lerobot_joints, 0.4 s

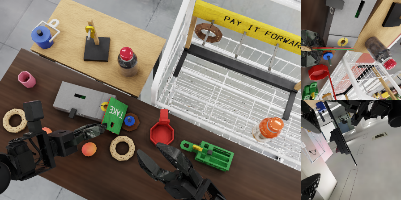R joints 0 -17 37 -93 60 -43 -19, 296 152 231, 30 87 38, 25 -46 85, 88. L joints 37 22 32 -120 75 56 -6, 324 298 49, 69 -44 -58, 10 -73 67, 6. Camera 190 89 985, 27 12 -96, 40 -92 0
{"right_j1.pos": 0.0, "right_j2.pos": -16.6, "right_j3.pos": 36.6, "right_j4.pos": -92.9, "right_j5.pos": 59.9, "right_j6.pos": -42.7, "right_j7.pos": -19.0, "right_grip.pos": 94, "left_j1.pos": 36.6, "left_j2.pos": 22.3, "left_j3.pos": 32.2, "left_j4.pos": -120.0, "left_j5.pos": 74.7, "left_j6.pos": 56.0, "left_j7.pos": -6.1, "left_grip.pos": 6}

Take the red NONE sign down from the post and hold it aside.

{"right_j1.pos": -3.4, "right_j2.pos": -18.7, "right_j3.pos": 36.6, "right_j4.pos": -93.2, "right_j5.pos": 55.3, "right_j6.pos": -45.8, "right_j7.pos": -11.5, "right_grip.pos": 93, "left_j1.pos": 36.8, "left_j2.pos": 22.4, "left_j3.pos": 33.3, "left_j4.pos": -120.9, "left_j5.pos": 76.4, "left_j6.pos": 57.0, "left_j7.pos": -5.0, "left_grip.pos": 0}
